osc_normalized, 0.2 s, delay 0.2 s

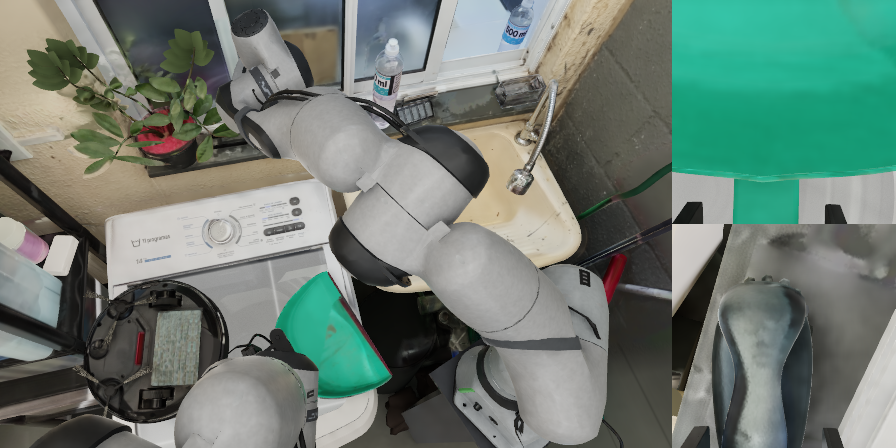R 738 -271 154, 12 -21 -97, 99 0 12, 55. L 260 62 -16, 12 -17 -98, -99 -1 -12, 59. Camera 64 15 987, 39 -24 -89, -52 -85 0

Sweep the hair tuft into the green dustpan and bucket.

[-0.047, 0.013, 0.167, 0.000, 0.000, 0.000, -0.24, -0.002, 0.000, 0.139, 0.000, 0.000, 0.000, -0.36]
